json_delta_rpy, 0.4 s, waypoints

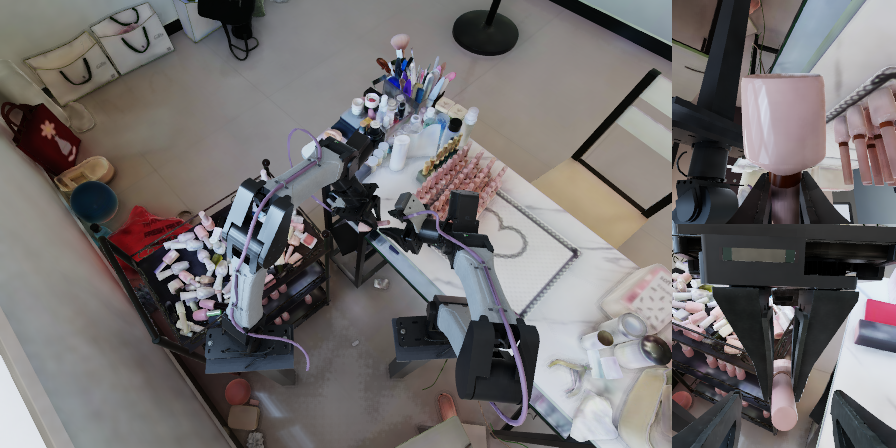R 232 -122 266, 48 77 -41, 85 -52 2, 46. L 248 -93 237, -33 -51 -80, 85 -52 -2, 13. Camera -176 21 1067, 46 -2 -89, -6 -100 -1

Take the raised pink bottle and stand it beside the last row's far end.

{"right": {"position": {"x": -0.6, "y": 0.3, "z": -0.7}, "rotation": {"roll": 0.2, "pitch": 0.4, "yaw": 0.1}, "grip": 0.00}, "left": {"position": {"x": 1.1, "y": -0.1, "z": 3.2}, "rotation": {"roll": -0.3, "pitch": -0.3, "yaw": 0.1}, "grip": 0.00}}
